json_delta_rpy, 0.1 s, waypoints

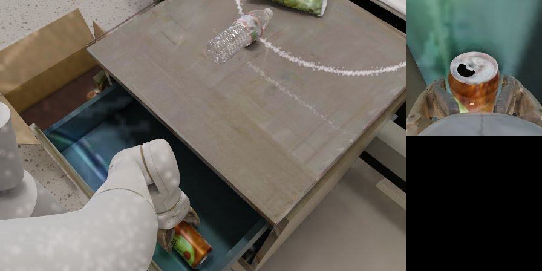R 231 -171 -207, 1 -34 -94, 100 0 0, 77. Camera 105 -381 670, 35 37 -86, 73 -69 0

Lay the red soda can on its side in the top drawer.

{"arm": {"position": {"x": -1.5, "y": -0.5, "z": -0.7}, "rotation": {"roll": -0.1, "pitch": 0.1, "yaw": 0.2}, "grip": 0.56}}
